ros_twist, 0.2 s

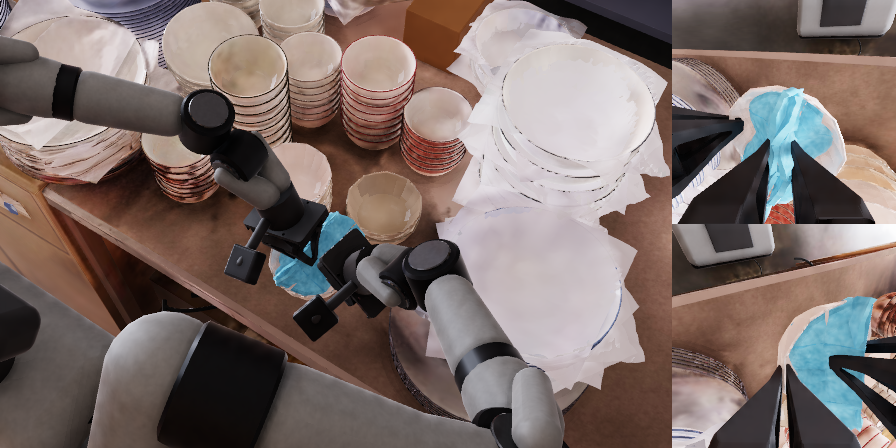R 353 -99 138, 7 42 -90, 19 88 43, 3. L 358 -39 145, 0 -36 -93, 0 93 -36, 17. Camera -39 -335 1066, 43 27 -86, 53 -85 0

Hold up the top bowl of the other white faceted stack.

right_twist: {linear: {x: -0.008, y: 0.003, z: -0.001}, angular: {x: 0.00, y: 0.00, z: 0.00}}
right_gripper: {position: 0.000}
left_twist: {linear: {x: 0.002, y: -0.056, z: 0.003}, angular: {x: 0.00, y: 0.00, z: 0.00}}
left_gripper: {position: 0.000}
